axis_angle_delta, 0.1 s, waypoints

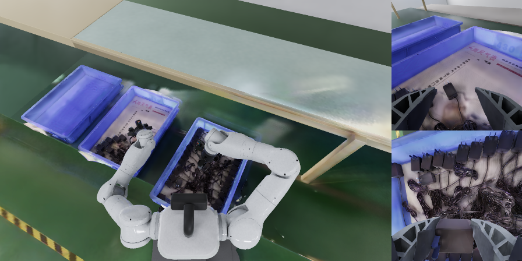R 349 -68 183, -7 23 -97, 78 -59 -20, 45. L 612 358 172, 72 45 -52, 45 -88 -14, 54. Camera -118 -21 1251, 55 0 -84, 1 -100 1

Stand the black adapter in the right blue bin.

right position: -6.7 -6.1 -7.0; rotation: -0.23 -0.18 0.96 26.2; gripper: 3.2
left position: 3.4 4.7 -6.2; rotation: -0.47 0.05 0.88 18.6; gripper: 5.3
